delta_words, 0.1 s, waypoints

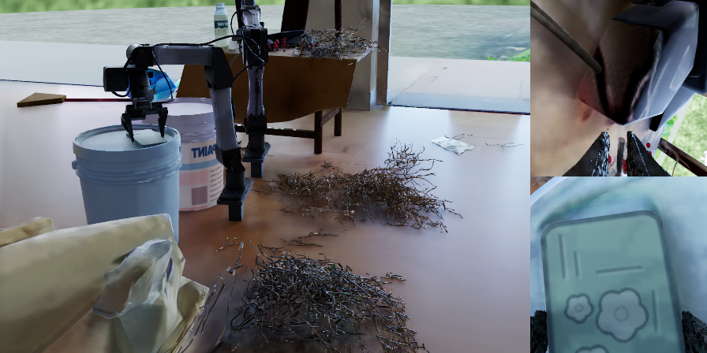R -339 483 1817, 18 84 -51, -95 0 -32, 82. L -14 353 2849, 30 57 76, 7 -81 58, 14. Camera 820, 0 32 95, 100 1 0

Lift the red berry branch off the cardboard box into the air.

R left 1 down 4 away 1 tipaway 1 close 41 L right 1 tipaway 0 close 13
